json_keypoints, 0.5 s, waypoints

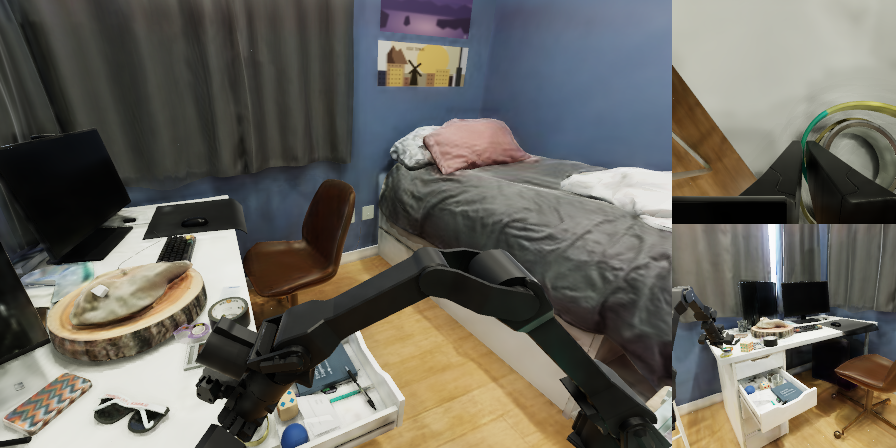R 487 -286 47, 39 -35 -85, -69 -72 -2, 1. Camera 474 79 537, -40 -83 -39, -90 44 -2
{"arm": {"points": [439.7, -244.1, 148.7, 494.2, -278.6, 46.9, 479.4, -294.0, 46.5]}}

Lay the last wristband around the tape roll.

{"arm": {"points": [441.6, -247.4, 138.4, 494.7, -281.6, 35.8, 480.8, -295.9, 35.3]}}
